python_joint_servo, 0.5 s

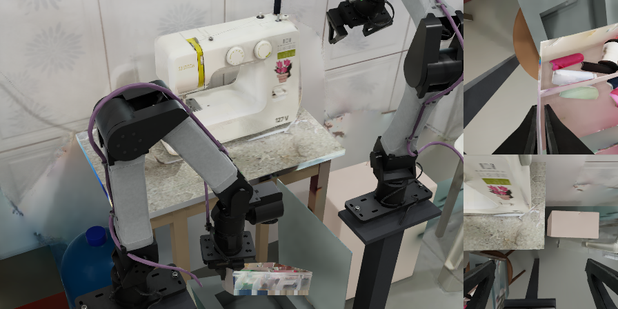R joints -14 74 90 -79 -6 -12, 272 -346 315, 47 0 -89, -1 -100 0, 90. L joints -92 91 33 -34 -3 -76, 3 104 -4, 6 3 -100, -27 -96 -5, 7. Camera -711 441 903, 71 -35 -61, -44 -90 0
right.servo_j([-0.240, 1.289, 1.570, -1.379, -0.109, -0.201])
right.gripper.move(0.090)
left.servo_j([-1.608, 1.583, 0.572, -0.594, -0.058, -1.328])
left.gripper.move(0.007)

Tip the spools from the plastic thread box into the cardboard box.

left.servo_j([-1.624, 1.748, 0.650, -0.619, 0.097, -1.497])
left.gripper.move(0.000)
